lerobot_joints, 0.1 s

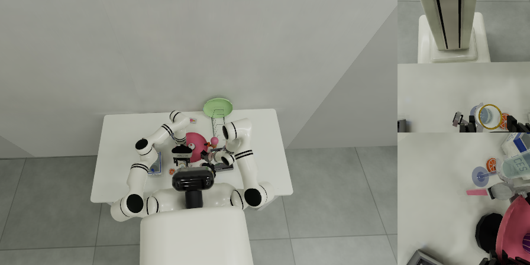R joints 107 89 -43 111 -23 -37 -98, 334 -68 116, 37 35 -86, 64 57 51, 6. L joints -87 -108 -59 -37 -81 102 -42, 287 54 171, -32 4 -95, 9 100 1, 49. Camera -187 -10 1438, 46 -3 -89, -9 -100 -1
{"right_j1.pos": 107.4, "right_j2.pos": 89.5, "right_j3.pos": -42.6, "right_j4.pos": 111.4, "right_j5.pos": -22.8, "right_j6.pos": -37.0, "right_j7.pos": -97.8, "right_grip.pos": 9, "left_j1.pos": -86.9, "left_j2.pos": -107.5, "left_j3.pos": -59.3, "left_j4.pos": -37.3, "left_j5.pos": -80.6, "left_j6.pos": 102.4, "left_j7.pos": -41.9, "left_grip.pos": 73}

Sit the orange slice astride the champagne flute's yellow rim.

{"right_j1.pos": 107.4, "right_j2.pos": 89.5, "right_j3.pos": -42.6, "right_j4.pos": 111.4, "right_j5.pos": -22.8, "right_j6.pos": -37.0, "right_j7.pos": -97.8, "right_grip.pos": 0, "left_j1.pos": -82.9, "left_j2.pos": -102.0, "left_j3.pos": -60.0, "left_j4.pos": -51.9, "left_j5.pos": -80.3, "left_j6.pos": 102.5, "left_j7.pos": -45.8, "left_grip.pos": 73}
